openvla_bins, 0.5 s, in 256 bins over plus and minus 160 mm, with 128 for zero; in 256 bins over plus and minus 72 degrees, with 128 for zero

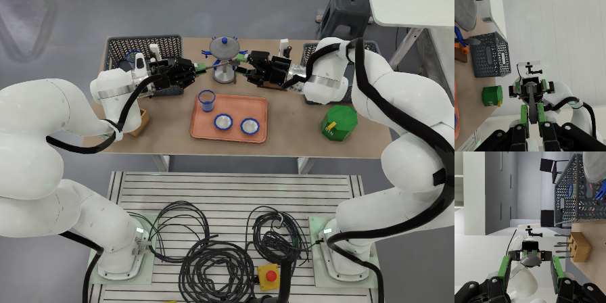R 38 -289 1013, -95 -29 14, 0 44 90, 50. L -82 -270 1002, 96 -26 13, 1 -44 -90, 12. Camera 1047, 1 -45 -89

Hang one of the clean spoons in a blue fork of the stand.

124 128 128 128 128 128 31 128 128 128 128 128 128 0
